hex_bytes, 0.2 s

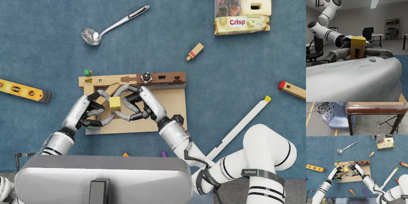R -102 882 127, -98 -16 -11, -13 9 99, 28, tips 4 98 118, -9 123 147, -17 78 93, -35 75 87, -51 83 81. L -115 911 121, 99 9 12, -13 18 98, 27, tips -2 89 120, 19 116 149, 18 81 75, 34 84 74, 51 87 68. Camera 1136, 0 99 15, 100 0 0

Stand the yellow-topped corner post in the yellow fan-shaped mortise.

802801804800800800BED8008008008008008008008008008008008008008008008017FE7FA8047F87FBFFF800800800800800800800800800800800800800800800
